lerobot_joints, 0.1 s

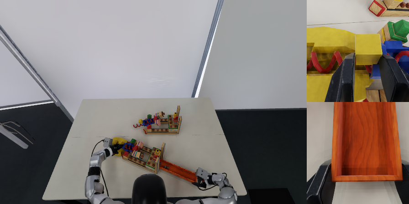R joints -37 -92 89 23 66 -41 52, 196 -269 23, 28 65 -71, 91 -42 -3, 52. L joints -50 54 -23 38 -60 38 -39, 406 194 82, 66 -59 -47, -41 -80 43, 24. Camera -64 -9 1015, 67 -3 -74, -4 -100 0
{"right_j1.pos": -36.9, "right_j2.pos": -92.4, "right_j3.pos": 88.9, "right_j4.pos": 22.8, "right_j5.pos": 66.2, "right_j6.pos": -40.5, "right_j7.pos": 52.2, "right_grip.pos": 63, "left_j1.pos": -50.4, "left_j2.pos": 53.7, "left_j3.pos": -23.0, "left_j4.pos": 38.3, "left_j5.pos": -60.3, "left_j6.pos": 37.9, "left_j7.pos": -38.8, "left_grip.pos": 29}

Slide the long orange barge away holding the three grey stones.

{"right_j1.pos": -33.2, "right_j2.pos": -91.5, "right_j3.pos": 89.3, "right_j4.pos": 30.1, "right_j5.pos": 71.0, "right_j6.pos": -46.1, "right_j7.pos": 56.7, "right_grip.pos": 48, "left_j1.pos": -50.0, "left_j2.pos": 53.2, "left_j3.pos": -23.8, "left_j4.pos": 38.1, "left_j5.pos": -60.0, "left_j6.pos": 38.4, "left_j7.pos": -39.2, "left_grip.pos": 11}
